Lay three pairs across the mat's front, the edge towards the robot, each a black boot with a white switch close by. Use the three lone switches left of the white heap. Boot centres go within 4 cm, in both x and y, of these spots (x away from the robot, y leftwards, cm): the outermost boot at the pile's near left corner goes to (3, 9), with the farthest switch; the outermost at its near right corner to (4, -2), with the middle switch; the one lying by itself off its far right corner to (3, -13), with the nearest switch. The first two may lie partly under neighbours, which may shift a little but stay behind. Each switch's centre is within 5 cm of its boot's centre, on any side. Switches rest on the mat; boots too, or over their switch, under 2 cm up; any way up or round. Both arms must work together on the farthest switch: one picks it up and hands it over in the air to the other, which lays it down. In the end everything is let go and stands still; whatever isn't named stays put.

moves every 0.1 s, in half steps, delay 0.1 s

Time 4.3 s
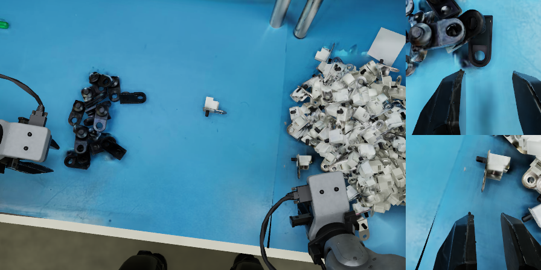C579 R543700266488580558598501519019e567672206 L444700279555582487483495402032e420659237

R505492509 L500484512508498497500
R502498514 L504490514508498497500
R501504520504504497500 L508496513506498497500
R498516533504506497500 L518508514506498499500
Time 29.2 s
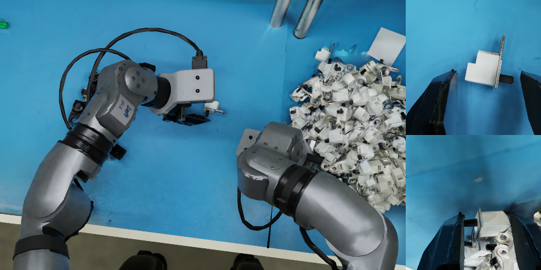C579 R545708276537593495536491593033e546642250 L505707302567575500501499400043e456662259

R489452495504498516490
R486452498506500515490
R486458500504502516490
R489464510511512519490e518470487
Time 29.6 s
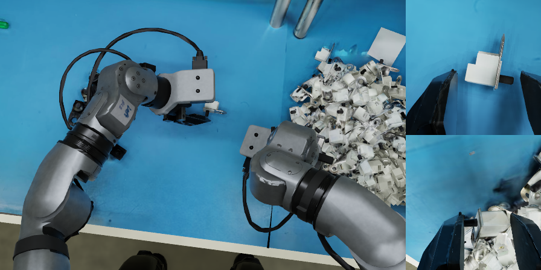C579 R544700276530595498536490593033e551637248 L505707302567575500501499400043e456662259

R492466515515522524490e522478485
R490464530525536535490
R492456544532546542490
R496450555537554547490
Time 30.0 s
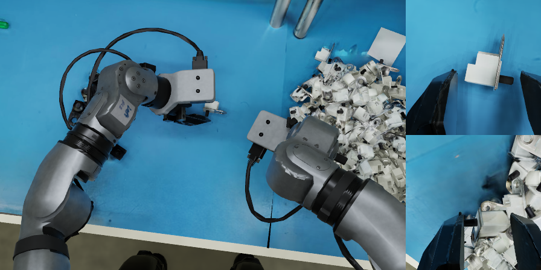C579 R544694280515599507555486583033e555636245 L505707302567575500501499400043e456662259

R497446563539556551490
R499446569542556553490
R506448570544558552490
R512452575552554539490e522528481
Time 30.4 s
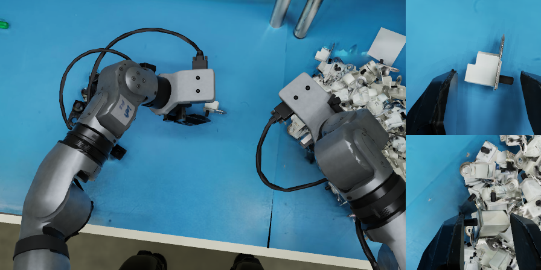C579 R545688291493596529583489555033e560641241 L505707302567575500501499400043e456662259

R521458576556552525490e518536481
R516462574558542510490
R522468570559538500490
R523470563554532497490
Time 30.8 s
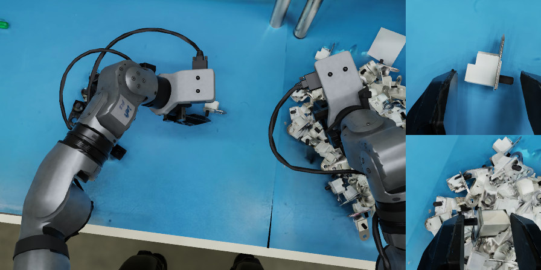C579 R551685303501582558595481524033e562648239 L505707302567575500501499400043e456662259

R522470559550530495490
R521474550542524496490
R522478541534520495490
R516478530526514496490
